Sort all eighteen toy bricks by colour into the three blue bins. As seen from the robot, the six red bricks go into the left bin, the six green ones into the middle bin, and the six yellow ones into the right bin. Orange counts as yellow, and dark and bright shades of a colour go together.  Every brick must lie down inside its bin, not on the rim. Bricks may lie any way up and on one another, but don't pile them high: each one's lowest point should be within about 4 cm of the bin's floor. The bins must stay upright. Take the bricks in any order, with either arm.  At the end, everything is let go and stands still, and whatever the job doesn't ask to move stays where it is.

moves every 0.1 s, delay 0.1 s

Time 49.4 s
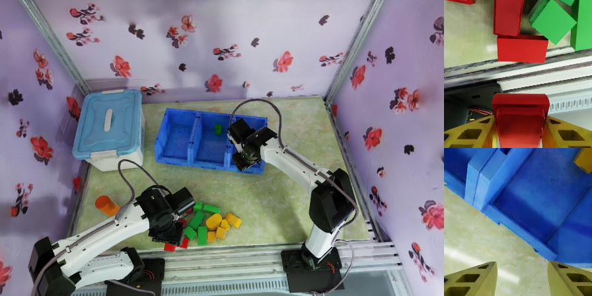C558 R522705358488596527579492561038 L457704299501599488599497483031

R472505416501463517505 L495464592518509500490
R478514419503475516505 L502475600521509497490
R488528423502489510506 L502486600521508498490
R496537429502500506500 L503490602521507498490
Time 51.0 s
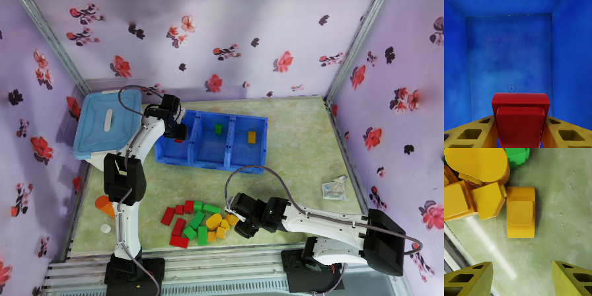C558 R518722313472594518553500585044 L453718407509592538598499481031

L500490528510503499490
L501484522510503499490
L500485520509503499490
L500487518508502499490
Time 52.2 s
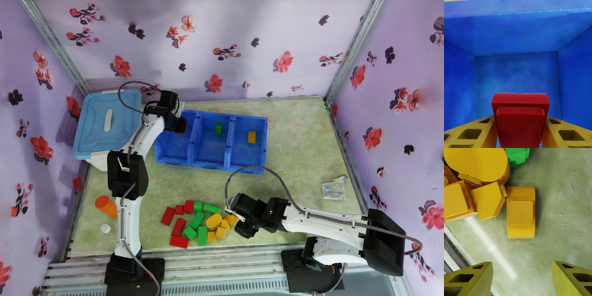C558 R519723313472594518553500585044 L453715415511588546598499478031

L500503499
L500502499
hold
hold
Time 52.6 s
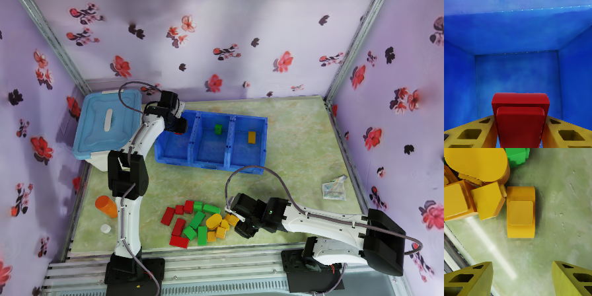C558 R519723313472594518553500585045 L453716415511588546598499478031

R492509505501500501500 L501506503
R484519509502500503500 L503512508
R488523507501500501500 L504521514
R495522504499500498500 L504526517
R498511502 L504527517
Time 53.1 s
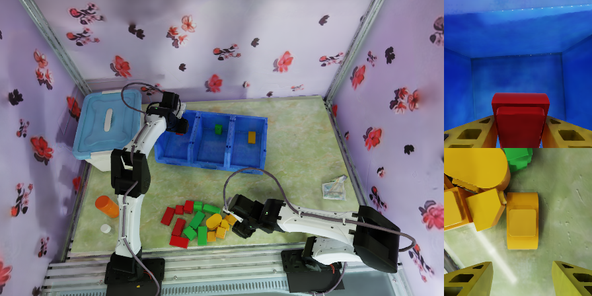C558 R517728313471594518553500585045 L454722418510589545598499478031

R498506502 L504525517
R499505502 L504519516501500500490
R500506501 L503515515
R501506501 L502508511
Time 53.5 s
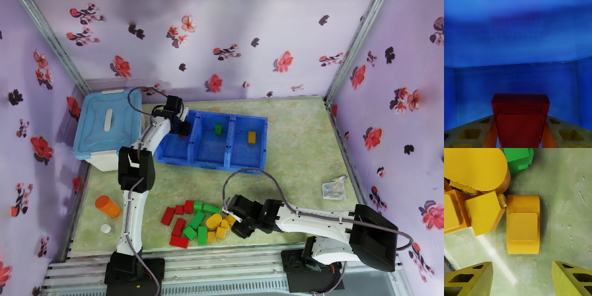C558 R516728314470594519553500585045 L455731422510589544598499478031

R501506501 L501505506
R496510504500501500500 L501498504501500500514
R490513507502500502500 L501493504502500500507
R490517508 L501494503501500500506
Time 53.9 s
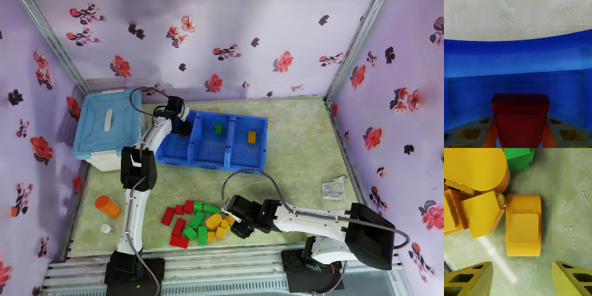C558 R515731314471594518553500585045 L455732424510589545598499478041

R491519508501501502500 L500497500
R495514505500501501500 L497489486497500501500
R498510503500500499500 L493482472493500502500
R499504502500500500460 L491465461492500502500
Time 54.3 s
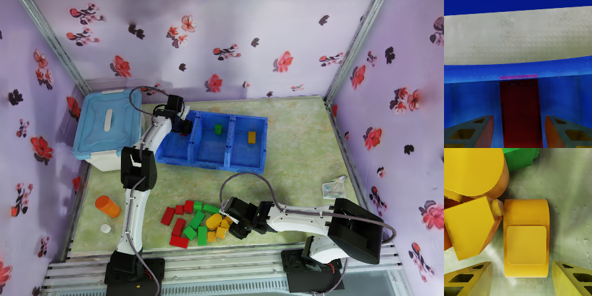C558 R514736315471594518553500585045 L455732423510589544598499478038

R500501501500500500460 L490440455493500502500
R501500501500500500469 L496420452494507503500
R501501501500500500469 L501410452494513503500
R508484497498500496469 L512413442494527504500
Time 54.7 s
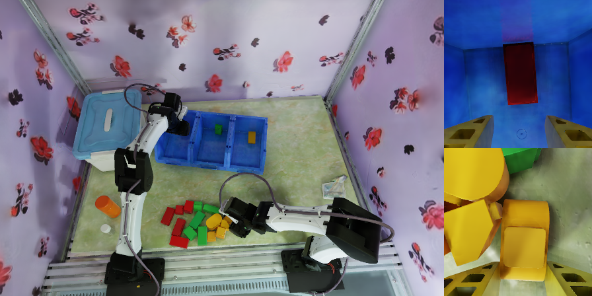C558 R513737315471594518553500585032 L453717414509592538597501475038

R515467494497500493490 L522421431494540504500
R513446501497503496490 L529442411492548504500
R507431509499505500490 L531457402493551503500
R505444528498513503490 L530474396494552501500
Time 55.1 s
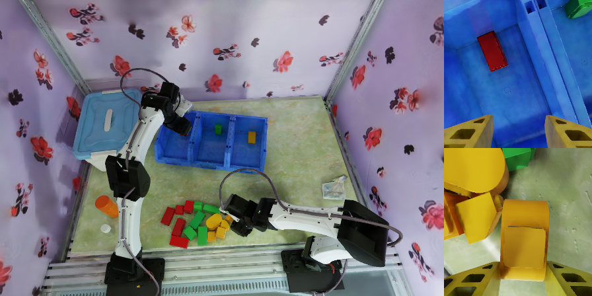C558 R514725316472594518555500584032 L461700397519594529580503440038

R508463541495520502490 L528484398495552499500
R510482562494527504490 L530497406499552496500
R507490577494530507490 L532505413503552492500
R509494583495533508490 L533518415505552489500
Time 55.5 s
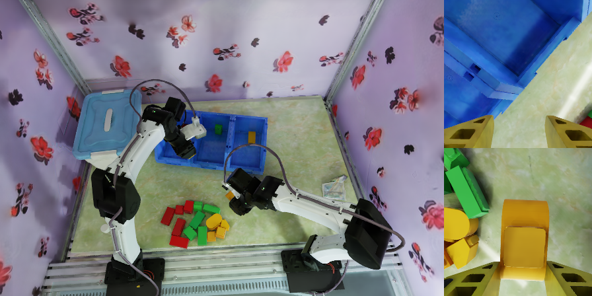C558 R516717335474594523575504567032 L470701368529595510540497409038

R509492586496534509490 L535524418508551485500
R511493582496534508490 L531532418506550485500
R515496578494535507490 L529536418505549485500
R515497578495535508490 L521529435503537488500
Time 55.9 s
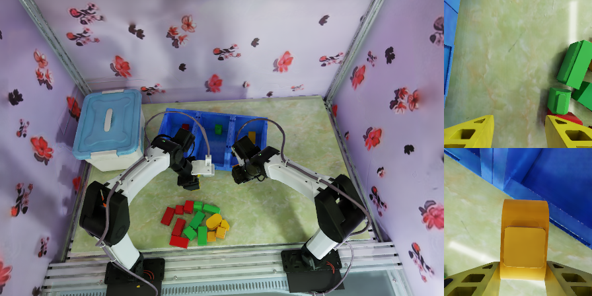C558 R520718363479594528593511535032 L479716342538592493491496400038

R515497579496536509490 L513521450501526491500
R513496567498530507490 L508504473502514492500
R512495555500524506490 L505494485503508493500
R509495529499515503490 L503489490502504494500
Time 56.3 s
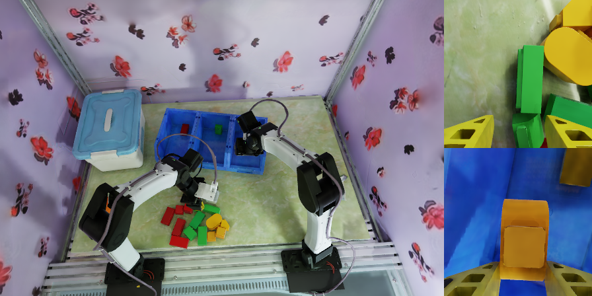C558 R523718388481592534598518505032 L483724333540591486471498404038

R506496512499509501490 L502488488500503495500
R504497502498505500490 L500490485498502496500
R504498501498503499490 L499491484497502497500
R503498501498503499490 L499492487497502497500
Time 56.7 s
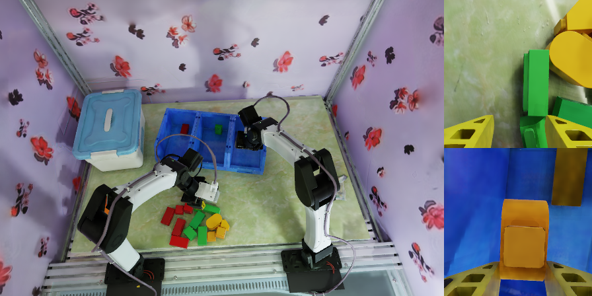C558 R523718390481592535598520499032 L484723333543589488469502405038

R503498502498502499490 L499495490497501499500
R503498502 L497500491497500501500
R503500501 L496502493497500502500
R504501500 L496501496
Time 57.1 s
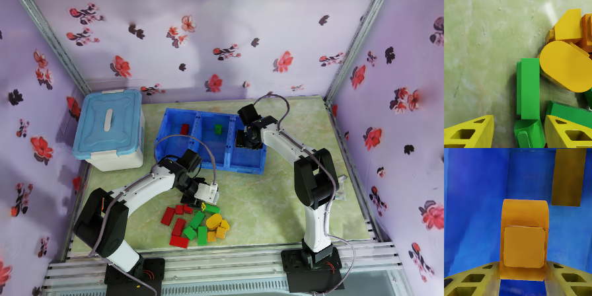C558 R523717391482592534598520498032 L484721331545588486468502405038

R503501501 L498500499
R502500502
R501499502
hold
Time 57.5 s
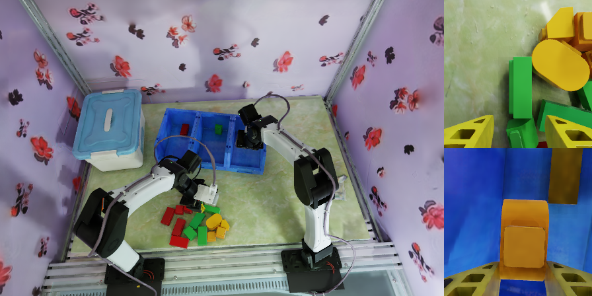C558 R524717391483593533598519497032 L484722330544589485468500405038

L500499502
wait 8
R498501507502503502490 L509511502501499499500
R496503513503507504490 L517522503502498498500
R498513520504506504490 L515524500501499499500
R499522527504504503490 L509526495499499501500
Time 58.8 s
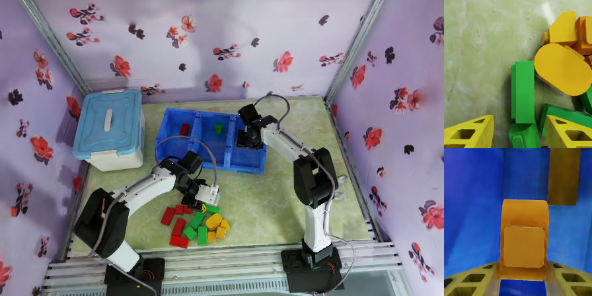C558 R524718392483592534598520494032 L487723330545588487467502406038

R501529528503502502490 L503522496498499502500
R500531526503501502490 L501518498498499502500
R498526521503500502490 L501516499
R496520518503499502490 L500515499498499502500
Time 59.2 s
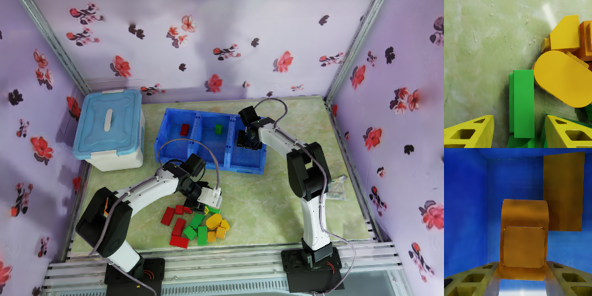C558 R525729398484593534598520490032 L487724329545588486467502406038

R496512513502499502490 L500515499498499502500
R498513507 L500515499498499502500
R499507500499498500514 L506521499499498501500
R497501497499498500507 L512522500501498500500
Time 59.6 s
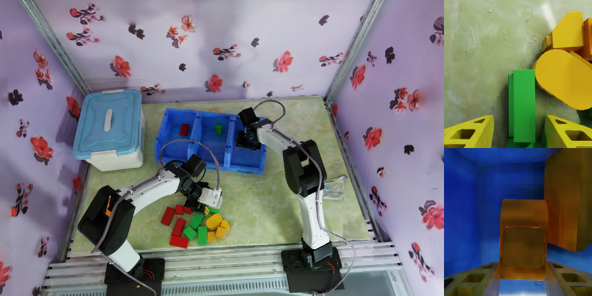C558 R525733401484593534597520490032 L487728329544588485468500405038

R496500497499497500506 L511518499501499500500
R496500498 L506513500501500501500
R496500497 L501506503501499501462
R497502496 L498503503501499501462
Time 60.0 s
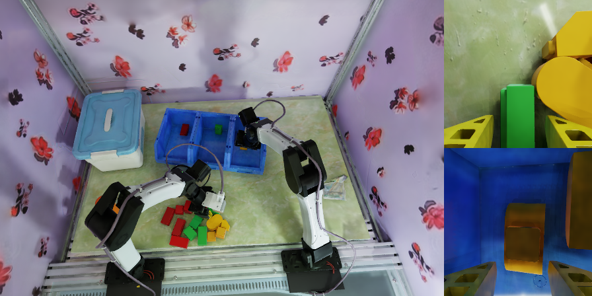C558 R525732401484592535597521490039 L490732328545588484467500405023

R499489486497498500500 L497503502501499501478
R500474477495498499500 L496503501500499501478
R500453470496498499500 L493482496498499503478
R500430467 L490462491496500505490
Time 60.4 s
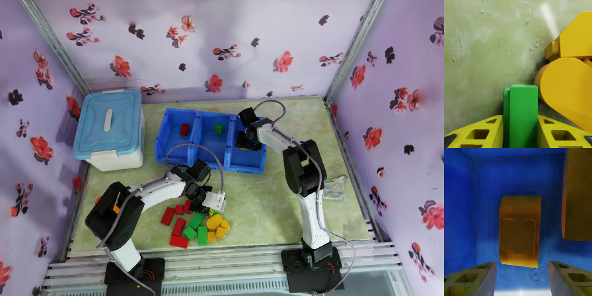C558 R527732397487595529598517489039 L490732328545588484467500405023

R496422464503502499500 L485439496496494507490
R494428459505504498500 L483418504498489507490
R488452444504508496500 L479417524501474507490
R485474432502511495500 L474427538501462510490
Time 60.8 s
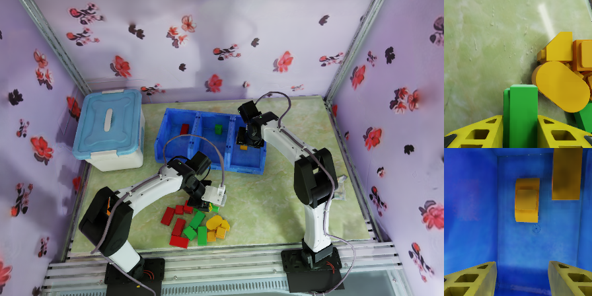C558 R524710388487592536598518489039 L490713331543589487475498403023

R485492417499512494500 L470454557499451510490
R486497413498512494500 L471473568499446509490
R489496413500513494500 L479486578500443504490
R491494414501514494500 L488494585502442500490
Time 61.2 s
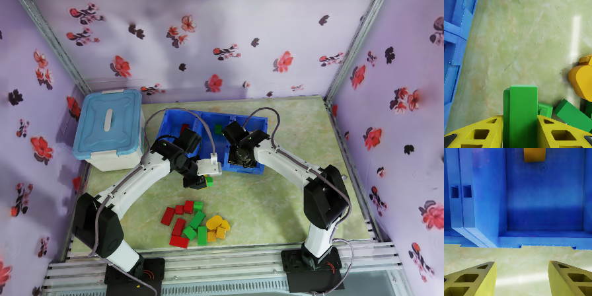C558 R516709361494594534598511485039 L482702350538592508524498403023

R493496414500514494500 L498494587505442495490
R495498414499515494500 L506488591509441491490
R493507415498515494505 L517490593511442486490
R491515415497515494504 L526495594513442483490
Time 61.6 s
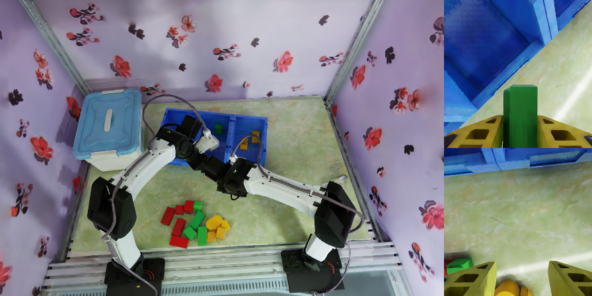C558 R506708334499594534597509479040 L483705372530591527571497430023

R490525418498514494505 L530510582510447481490
R491534422499513493500 L532519570507452480490
R494535438500509491500 L524516547505467485490
R496529453501504491500 L516508533505479490490
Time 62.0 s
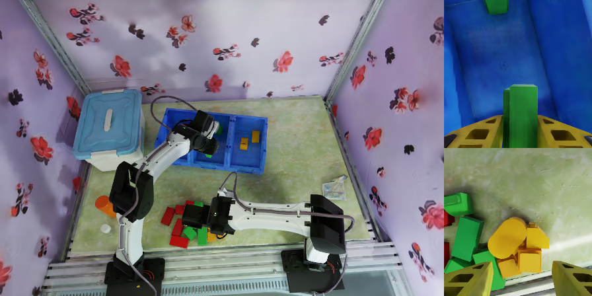C558 R497715306501595531597507476045 L490717389525588540594488468023

R505518476502504492500 L507492525507488494490
R509508492503504494500 L505483523508493496490
R510501500503504495500 L504481521509496497490
R510499502503502496500 L503483519508497498490
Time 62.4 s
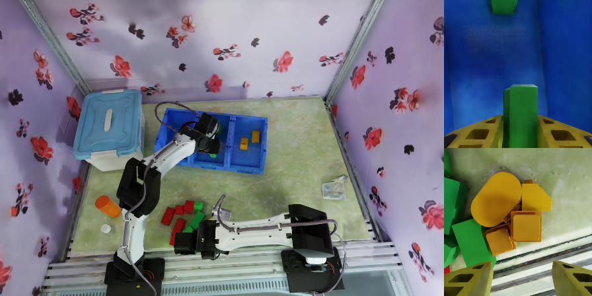C558 R495720300505595531597504474045 L491719391525588541596484476023

R511499502502502495500 L502487517507497499490
R513500501502501495500 L502487516507497499490
R513500501502501495500 L502489514506498499490
R513500501502501495500 L501493510505499499490
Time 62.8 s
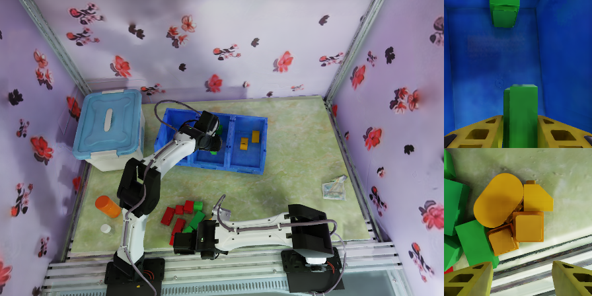C558 R495720300505595532596504473045 L492716394525586545596484477023

R512500501501501495500 L500497506
R510501501501501496500 L500499503
R508501500501500497500 L500501500
R505501500
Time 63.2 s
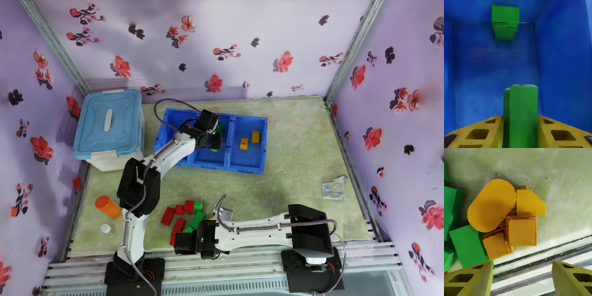C558 R497720300508594533596502472045 L492715395525584548596485477023

R504502499
R503502499 L499502499
R502502499 L499502499
L499502498
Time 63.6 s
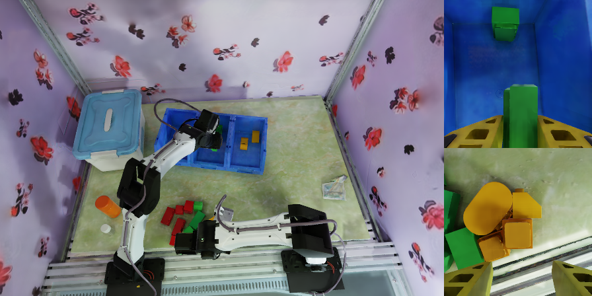C558 R498720301509594534596500472045 L492715395525584548596484477023

L500501498
L500502498
L500502498
L499501499
L499501499
L499502498
L500501498
L500501498
L499502498
L499501499
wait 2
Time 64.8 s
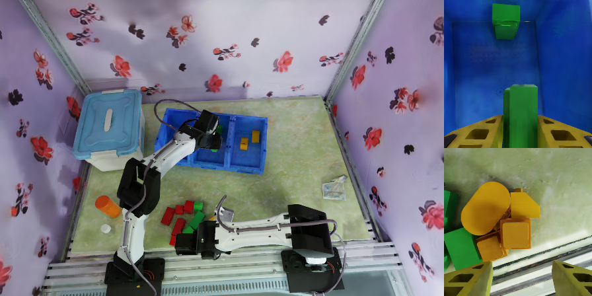C558 R498720300509594534596500473045 L492716395525584548596485477023

hold
R497512503 L503504504
R494525507 L505508509501502501490
R494524507 L505517515
R493518507 L506522520502501500490
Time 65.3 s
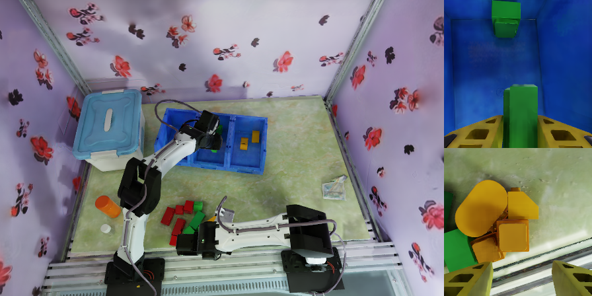C558 R499724300510594534596499473045 L492719395524585546596486477023

R493510506 L507520523
R494505506 L507516526503500499490
R495505505 L506510526504499498490
R496505505 L505507524504499498490
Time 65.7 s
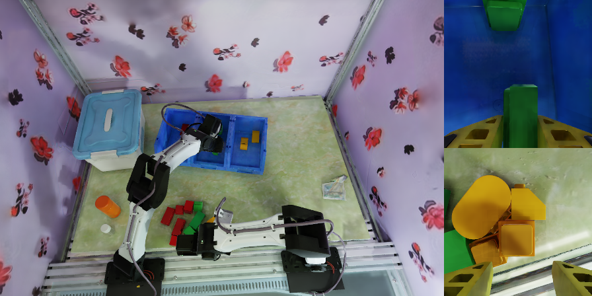C558 R498726301509594534596500474045 L494729400523586545596487477023

R497505505 L502503517503500499490
R498504504 L502499515
R496511506500500501500 L503494511503500499514
R495518509500500502500 L505492508503501498507
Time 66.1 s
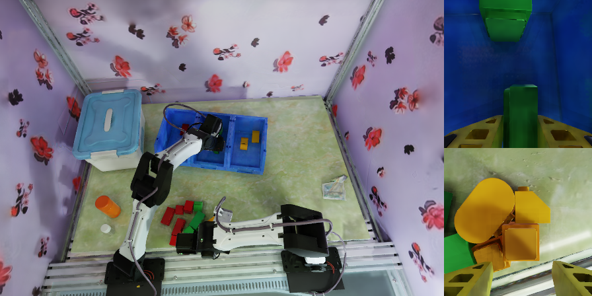C558 R497727302508594533596501473045 L494731402523586546596487477023

R499517508500501501500 L505492507502500498505
R503513506500501499500 L504492507
R501505501500500500460 L495484495500500500500
R499501498500499500460 L485477483497500502500
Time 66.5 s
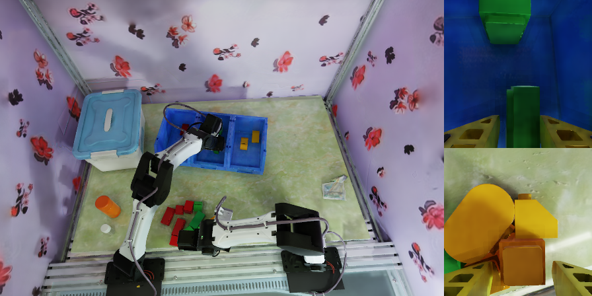C558 R498732304509594533596500472031 L494731402523586546596486477029

R499500498500499500470 L480460469496500503500
R499500498500499500470 L478439459496501502500
R506477499500500498470 L474421453497502502500
R512455499499500495490 L470417448496503504500
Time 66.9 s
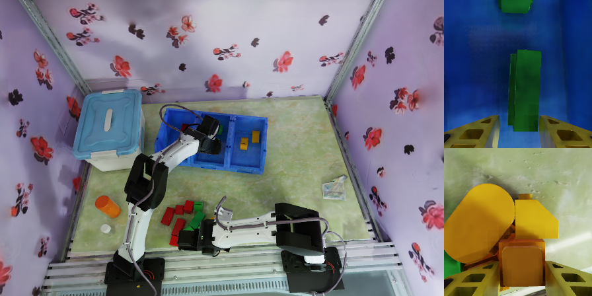C558 R498732304510594533596500472031 L489722393521589542597488477029

R513433504499498496490 L461432438494503506500
R511417509500496499490 L454450428492504507500
R514421527501493502490 L447473419489504509500
R516434541502491503490 L446483417489504509500
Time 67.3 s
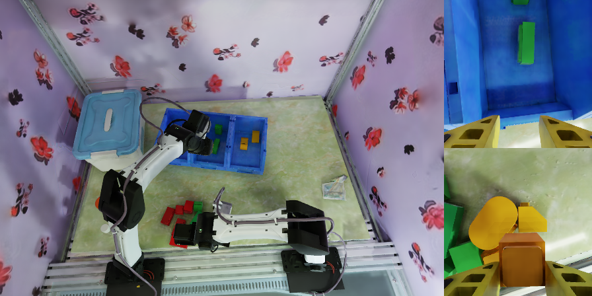C558 R497714307508594533597500475031 L478704375518591538596491475029

R522460561503490502490 L446493419490504508505
R522478573504489503490 L446500421491504508505
R522485577504489504490 L447513423492504507506
R520487577505488505490 L449523425493504507500
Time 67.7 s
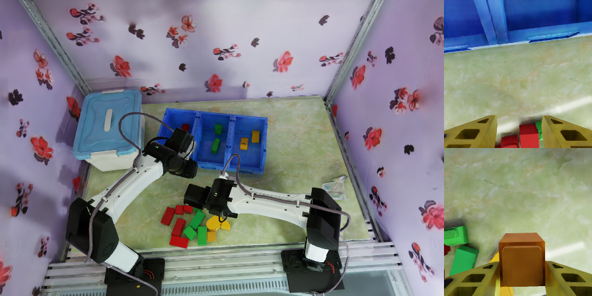C558 R506708331508594534597500477031 L464705350513595529596495472035

R514486578505488506490 L452533428493504506506
R509487580504488506490 L455536434494504505500
R508488582503488506490 L464534447494504505500
R506489584503488506490 L472531458494503505500
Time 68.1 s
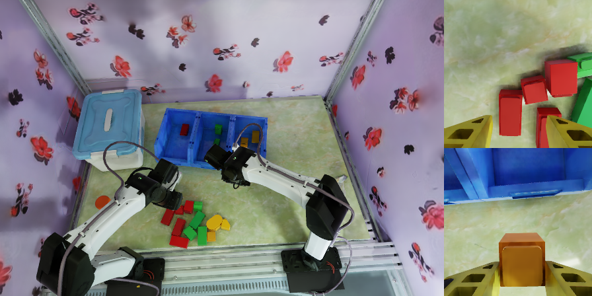C558 R516707357508593536598499480031 L449719326507598518595499469040

R509491582503488506490 L486517477497502503500
R511491581504488506490 L493506490
R512497582505489505490 L498496499
R514503582505490504490 L499494500
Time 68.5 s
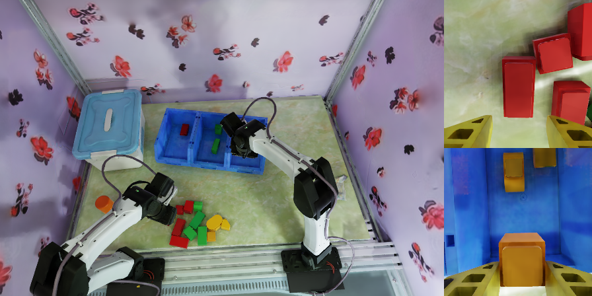C558 R525709384507593537599499484031 L446724320505599514595500468040

R513512568503493503490 L498495498
R511517554501496503490 L498495498
R501510532501496504490 L498496497
R491499519503496505490 L497499496
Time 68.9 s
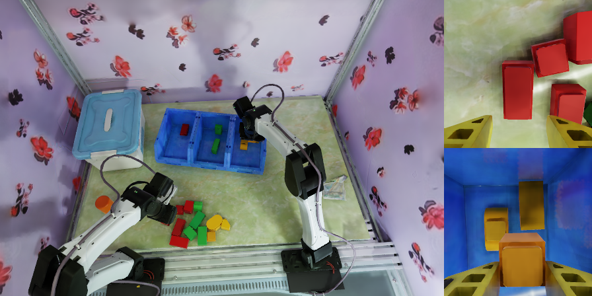C558 R534718402510593535599495485031 L447723321506598517595500467040

R486490510504496506490 L497500496
R485486510505497507490 L497500497
R485486510505497507490 L498501497
R484486510505497507490 L498501497
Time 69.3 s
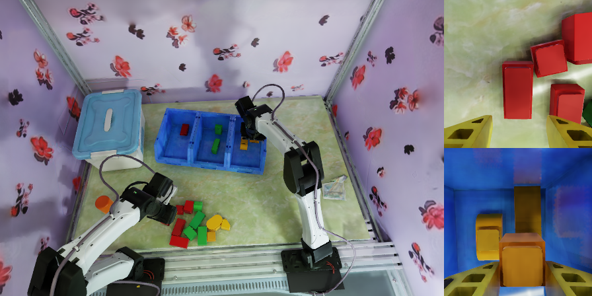C558 R535719402511593534599494486031 L447723321506598517594500467040

R484486509505497507490 L498500498
R486487509505498506490 L499500499
R490490507504499505490
R493493504503499503490
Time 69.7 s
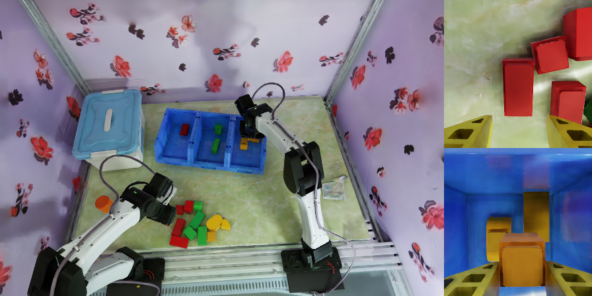C558 R532717404506593537599499488031 L446723320506599516594500467040

R496495502
R498496500
R499496500
R500496499
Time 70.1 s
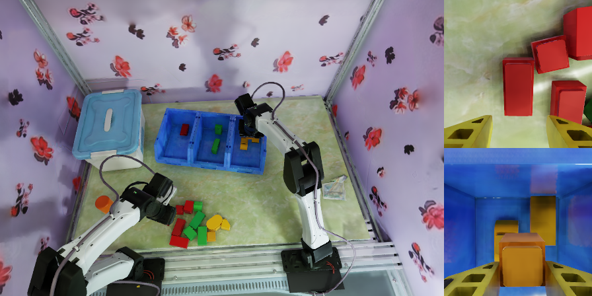C558 R531716404504593538599501488031 L446723320506599516594500467040

R500496499
R501497499
R501497499
R501497500
R501497499
R501497499
R501497500
R501497500
R501498499
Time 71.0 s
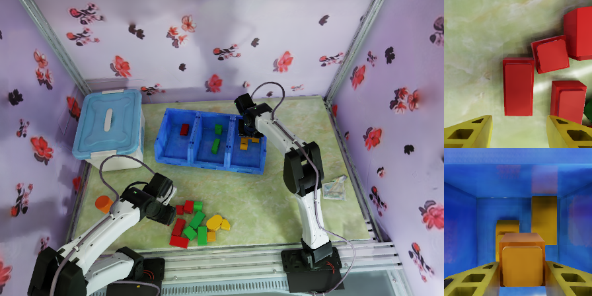C558 R530716404504592538599501489031 L446723320506599516594500467040

hold
hold
hold
R501502499
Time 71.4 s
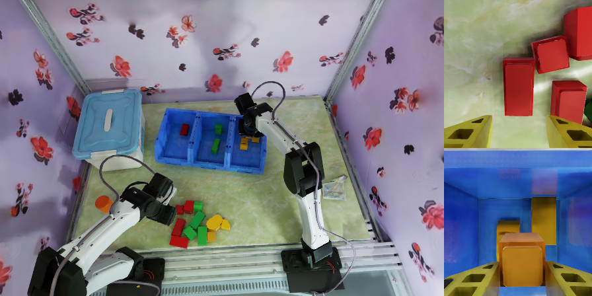C558 R530715404503592539599501489031 L446723320506599516594500467040

R501503499
R501503499
R502511502498501500490 L503511507501500499500
R503519504 L506522514503501498500
R503523511499501501490 L502526509501500499500
R503527517500501502490 L499524501500501500500
R503532516 L500513500
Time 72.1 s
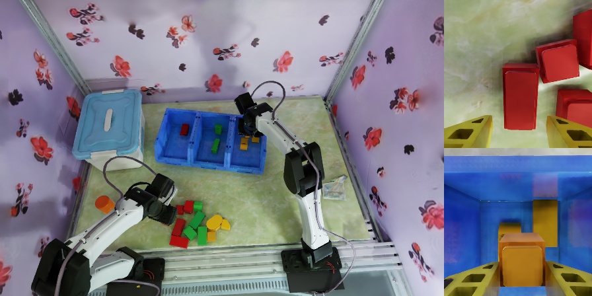C558 R530714406502591541599502489031 L446728321505599514595500468040

R505538514497501500490 L502507502
R505539510495501500490 L502505502
R504535506494500500490 L502505502
R502528505496500500514 L501505501
